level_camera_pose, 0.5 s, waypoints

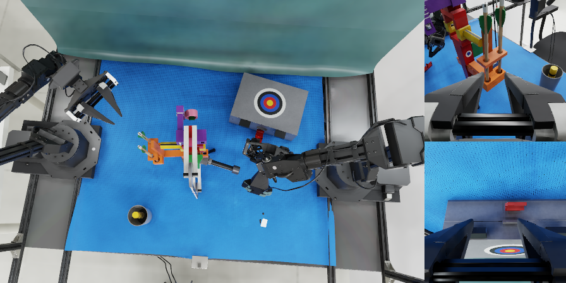R 193 967 236, 15 86 49, -95 0 30, 52. L -249 760 263, 73 23 -64, -67 6 -74, 23. Camera 1047, 1 97 25, 100 -1 0
R548742309515586549405500530052 L438690316573523436433506426023

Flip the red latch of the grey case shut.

R542747307511592538405499530048 L438690316573523436433506426024
